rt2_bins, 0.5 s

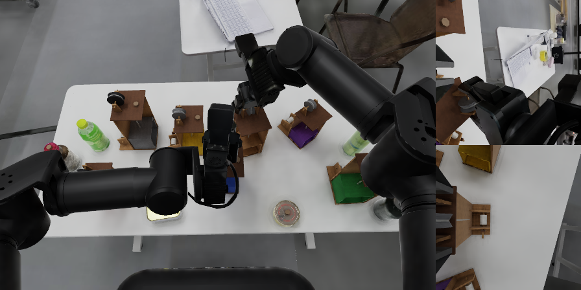R 586 -90 208, 23 7 -97, 28 -96 0, 62. L 500 -20 261, 87 -12 -47, -14 -99 0, 13. Camera 147 -11 875, 43 2 -90, 0 -100 -2

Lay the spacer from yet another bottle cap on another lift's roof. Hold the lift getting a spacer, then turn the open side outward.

0 128 128 128 128 128 128 204 123 74 114 129 127 140 255
